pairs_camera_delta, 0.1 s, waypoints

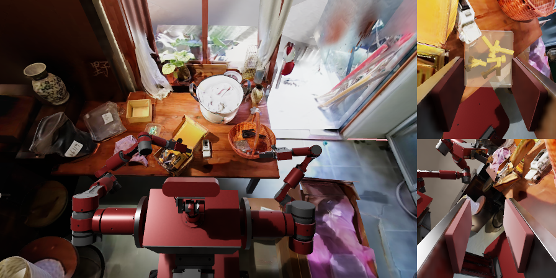R 293 89 1260, -99 10 14, 13 -11 99, 27. L -123 67 1317, 68 27 68, 69 9 -72, 36. Camera 1350, 1 -51 -86

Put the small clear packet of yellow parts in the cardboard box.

R: position x=+18 y=-13 z=+12 rotation rx=+4.9 ry=+0.5 rz=-4.5 grip=-1 | L: position x=-9 y=+3 z=+9 rotation rx=+1.8 ry=-4.1 rz=+3.5 grip=-12
